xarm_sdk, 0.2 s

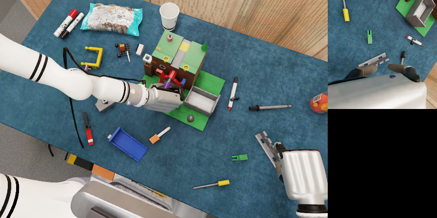R 292 -303 186, 32 19 -93, 79 48 38, 20, tips -4 75 124, -2 120 131, -9 86 77, -27 86 72, -46 90 69. L 396 59 97, 77 22 -59, -7 -90 -43, 17, tips -2 75 133, 0 118 140, 10 86 85, 28 87 81, 46 93 78. Camera 132 -46 767, 28 11 -95, 39 -92 0
right.set_servo_cartesian([292.0, -302.6, 185.9, 157.8, 0.1, 121.2])
right.set_gripper_position(183)
right.move_thumb(-3.8, 75.1, 124.2)
right.move_index(-2.1, 120.4, 130.8)
right.move_middle(-8.9, 86.0, 77.1)
right.move_ring(-26.8, 85.6, 72.1)
right.move_little(-45.8, 90.4, 68.8)
left.set_servo_cartesian([396.2, 58.6, 97.5, -144.2, -42.8, -30.8])
left.set_gripper_position(156)
left.move_thumb(-1.8, 74.9, 132.9)
left.move_index(0.0, 117.6, 139.8)
left.move_middle(9.7, 85.8, 85.1)
left.move_ring(27.7, 87.1, 80.6)
left.move_little(46.3, 93.3, 77.9)

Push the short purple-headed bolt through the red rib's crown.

right.set_servo_cartesian([291.9, -302.5, 185.9, 157.8, 0.1, 121.2])
right.set_gripper_position(238)
right.move_thumb(-3.8, 75.9, 123.9)
right.move_index(-2.1, 120.3, 130.8)
left.set_servo_cartesian([404.0, 58.8, 97.6, -143.9, -43.2, -30.9])
left.set_gripper_position(0)
left.move_thumb(-1.8, 74.5, 133.0)
